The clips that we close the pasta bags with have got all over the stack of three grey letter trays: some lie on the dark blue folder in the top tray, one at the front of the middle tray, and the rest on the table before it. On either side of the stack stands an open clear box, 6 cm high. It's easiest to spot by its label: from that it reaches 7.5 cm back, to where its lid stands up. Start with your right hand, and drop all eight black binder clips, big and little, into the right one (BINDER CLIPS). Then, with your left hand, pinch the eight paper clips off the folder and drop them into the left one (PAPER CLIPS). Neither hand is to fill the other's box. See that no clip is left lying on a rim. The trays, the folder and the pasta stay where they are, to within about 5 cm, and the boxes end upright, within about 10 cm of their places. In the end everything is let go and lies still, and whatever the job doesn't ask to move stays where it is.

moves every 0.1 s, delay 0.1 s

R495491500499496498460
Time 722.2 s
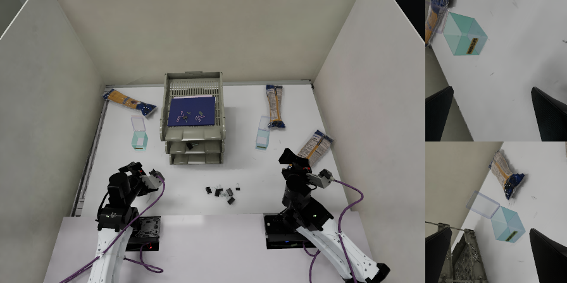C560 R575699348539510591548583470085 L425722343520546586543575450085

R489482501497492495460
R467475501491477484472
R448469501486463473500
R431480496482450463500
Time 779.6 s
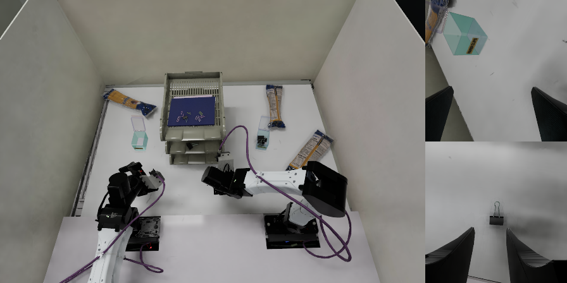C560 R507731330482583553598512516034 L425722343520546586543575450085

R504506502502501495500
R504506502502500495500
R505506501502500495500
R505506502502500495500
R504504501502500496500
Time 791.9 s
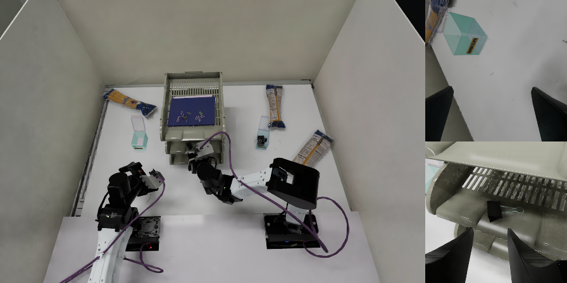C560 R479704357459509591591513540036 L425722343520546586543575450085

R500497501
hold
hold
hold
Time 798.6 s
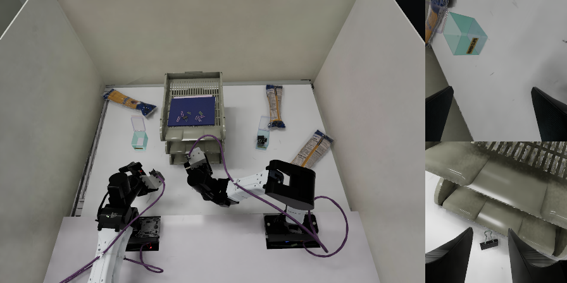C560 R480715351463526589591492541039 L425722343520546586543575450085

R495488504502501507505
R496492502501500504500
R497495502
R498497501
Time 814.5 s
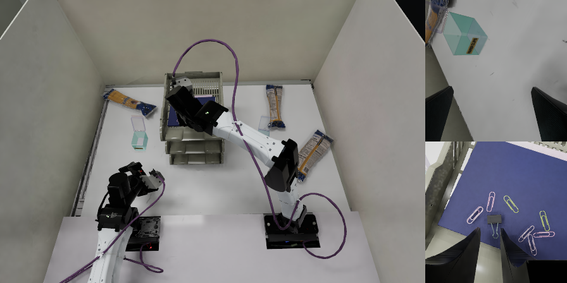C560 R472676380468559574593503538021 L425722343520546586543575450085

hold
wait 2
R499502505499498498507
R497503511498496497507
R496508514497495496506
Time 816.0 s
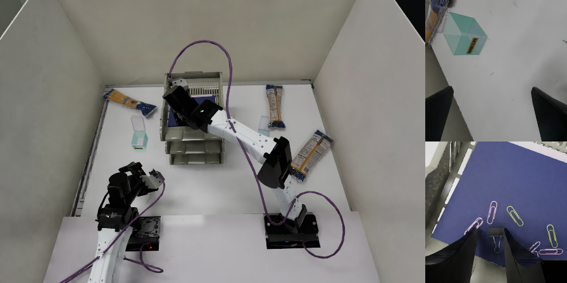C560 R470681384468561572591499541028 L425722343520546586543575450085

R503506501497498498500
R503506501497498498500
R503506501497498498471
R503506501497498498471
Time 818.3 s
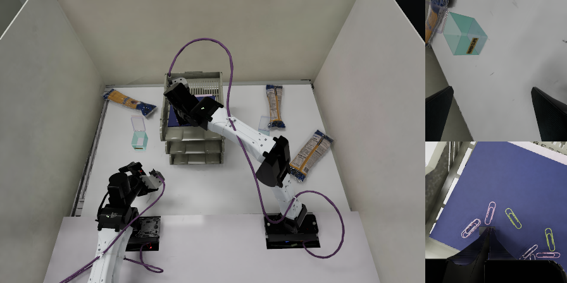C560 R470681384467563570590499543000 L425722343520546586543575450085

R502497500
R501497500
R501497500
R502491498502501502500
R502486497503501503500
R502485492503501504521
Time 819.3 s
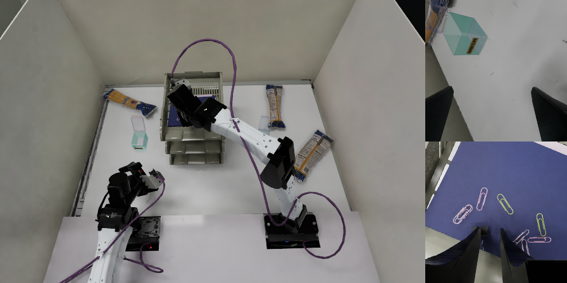C560 R474681381469565569590497543020 L425722343520546586543575450085

R489485498505500508500
R490485500505500508500
R490484500505500508500
R489484501505500508500
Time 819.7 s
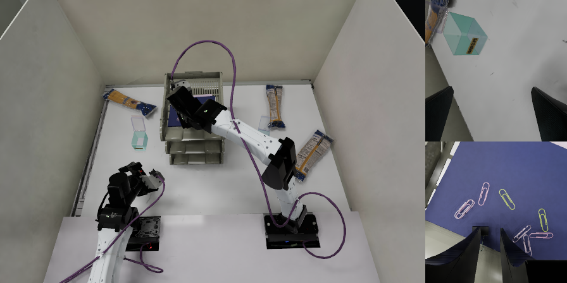C560 R474681380469565569590496543020 L425722343520546586543575450085

R489484501505500508500
R489484501504500508500
R491485502504501507500
R493488503503501506500
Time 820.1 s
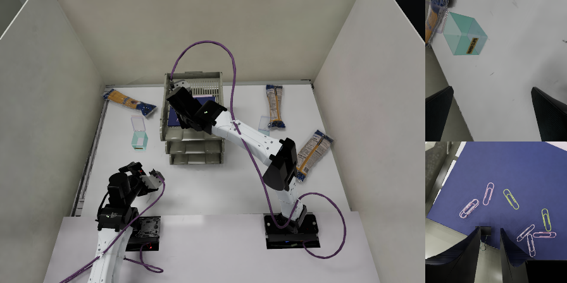C560 R473680380467563570590498544020 L425722343520546586543575450085

R496491503502501504500
R498495502
R500498501
hold
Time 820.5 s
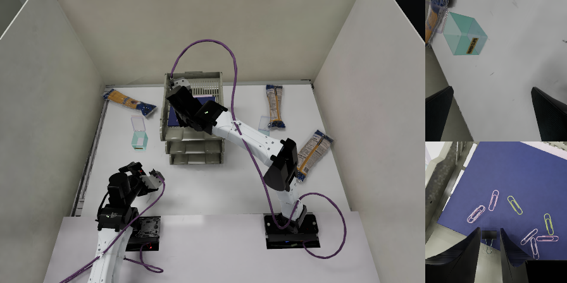C560 R472678380465560572590501543020 L425722343520546586543575450085

hold
R499505500499500498513
R498510500498500497513
R498513500497500496509
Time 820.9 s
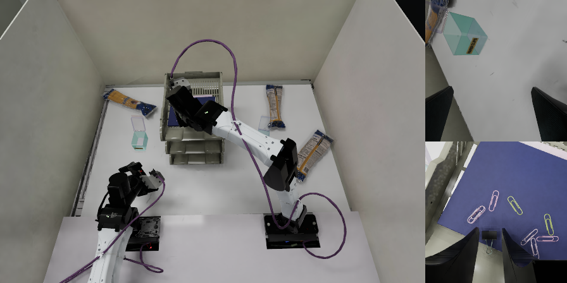C560 R472678380465560572590501543028 L425722343520546586543575450085

R498515500497500496500
R498517500497500496500
R498520500497500495500
R498521500497500495500
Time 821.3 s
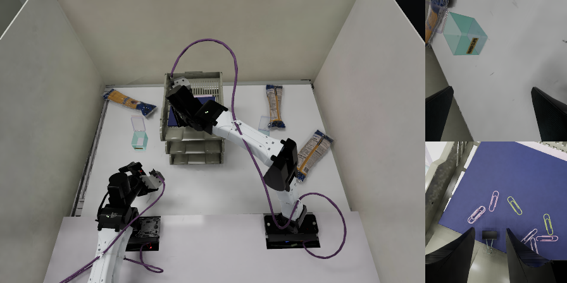C560 R472677380465560572591501542033 L425722343520546586543575450085

R498522500497500495500
R498523500497499495500
R498525500497499495500
R498525499497499495500
R498524499497499495500
R498520500497499496494
R497518500498499496494
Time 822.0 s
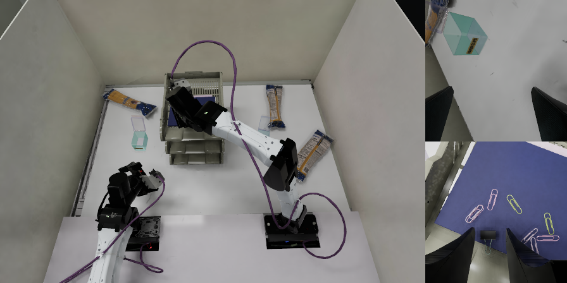C560 R472679380466561572591501542032 L425722343520546586543575450085

R497518500498499496489
R497518500498499496489
R498518500498499496489
R498517500498499496489
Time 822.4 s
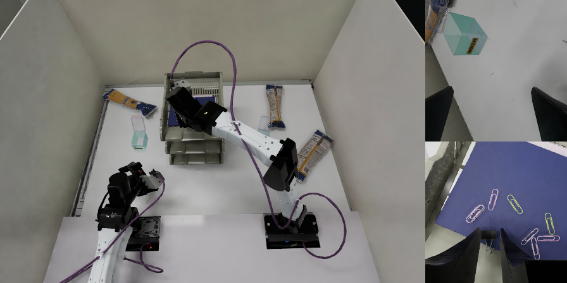C560 R472679380466561572591501542018 L425722343520546586543575450085

R498515500498500497491
R499509500499500498493
R500508499498499498495
R500508498498499498495
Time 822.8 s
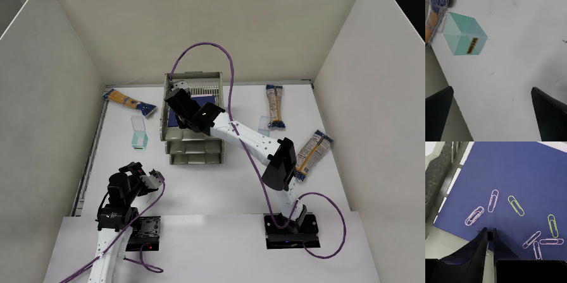C560 R471681381467561572591500542004 L425722343520546586543575450085

R500508498498499498500
R500507498498499498500
R501507498498499498500
R501507498
R501500498498499498504
R501494498
R501494498
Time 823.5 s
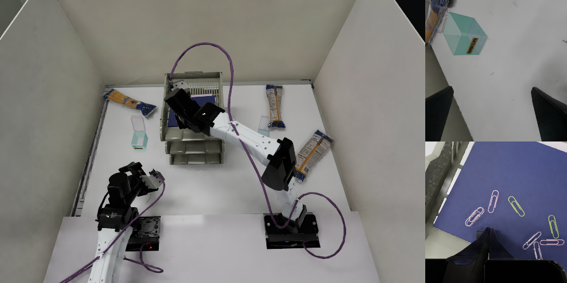C560 R471681381467561572591499542000 L425722343520546586543575450085

R502494498
R503494497
R503494497
R503494497
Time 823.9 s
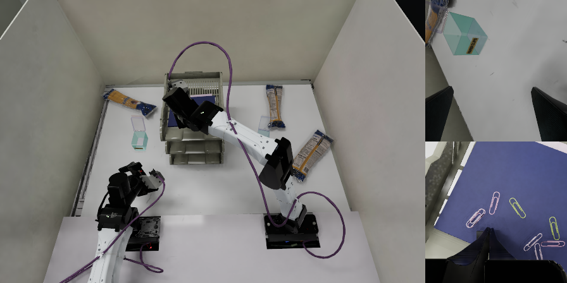C560 R471681381468562571591499542000 L425722343520546586543575450085

R503494497
R503494497
R503494498
R501494499
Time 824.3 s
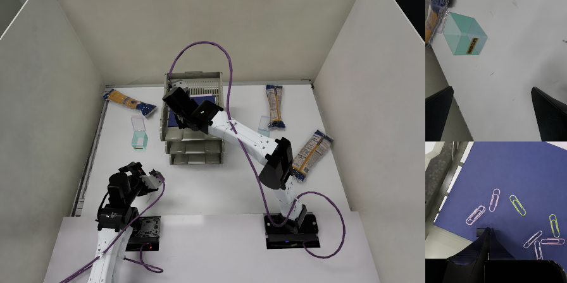C560 R471681380468564570590498543000 L425722343520546586543575450085

R500494501
R500494501
R500493502
R499494502
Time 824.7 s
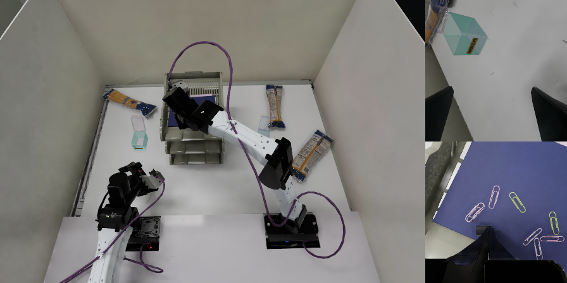C560 R471681380468564570590498543000 L425722343520546586543575450085

R499494502
R499494502
R499494502
R499494502
R499494501
R499495501
R499491501502500503490
R499487502502500503500
R499483502503500504500
R499480501503500505500
R500483501503501504500
R501483501503501504500
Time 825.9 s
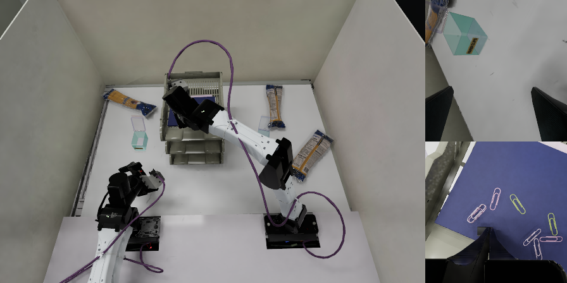C560 R471680380467563570590499543000 L425722343520546586543575450085

R499484501504498505531
R497486500505496506531
R496487500507494507526
R496488500508492507500
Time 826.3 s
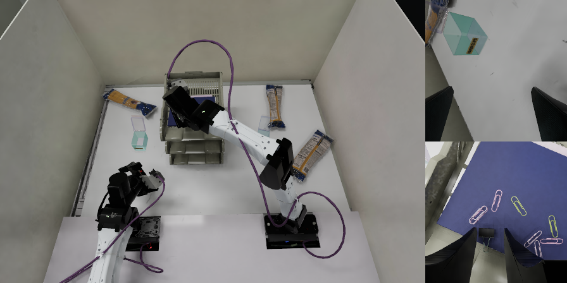C560 R470680380466562570589499545030 L425722343520546586543575450085

R495486500509491508500
R494485501509491508500
R495485501508493508500
R496485502507495508500
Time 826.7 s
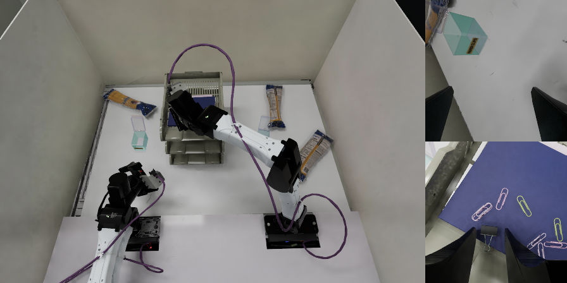C560 R470681379459558570586498552030 L425722343520546586543575450085

R498486503506497507500
R499486503504498506500
R500486503504499505500
R502487502503500504500
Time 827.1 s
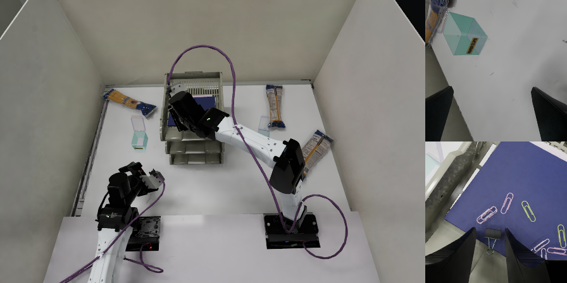C560 R468680379455555570584499555030 L425722343520546586543575450085

R502489501502500504500
R502493501
R501498501
R501503501
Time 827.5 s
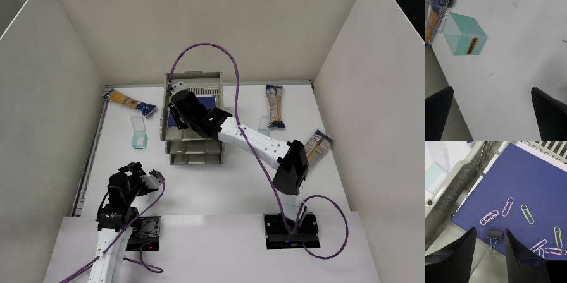C560 R468676379452551571583501555030 L425722343520546586543575450085

R501506501
R501505500
R500504500
R500504500
R500503500
R500503500
R500503500
R500503500
R501509502499500497500
R502515504498500496500
R501518503497500496500
R501520502497500495500
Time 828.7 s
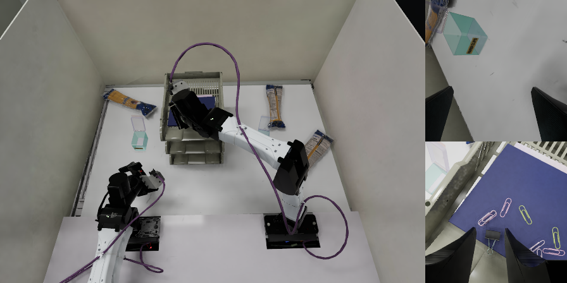C560 R469676380452551572584501555030 L425722343520546586543575450085

R499521501497500495500
R499521500497499495500
R499520500498499496500
R499518499498499496500
